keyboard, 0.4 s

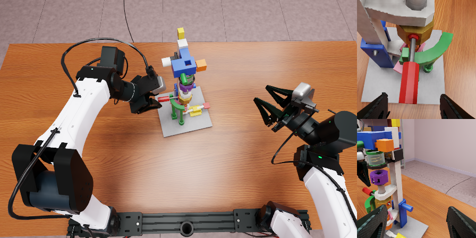R 235 500 273, -70 0 71, 71 2 70, 53. L -68 613 316, 67 73 15, 26 -4 -97, 47. Camera 795, 1 93 38, 100 -1 0

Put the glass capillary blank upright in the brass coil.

L> a25 f7 w7 k7 q11 j1 x1
